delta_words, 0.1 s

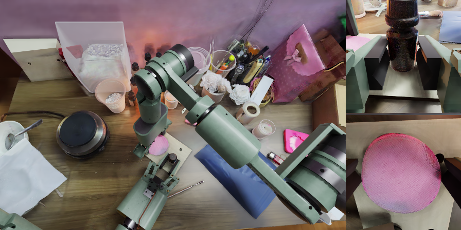R -30 615 185, 0 100 -1, 61 1 79, 72. L 26 598 119, 51 26 82, 85 0 -53, 24. Camera 626, 5 91 42, 100 -5 0

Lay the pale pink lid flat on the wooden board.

R right 0 tipaway 0 open 4 L right 0 close 10
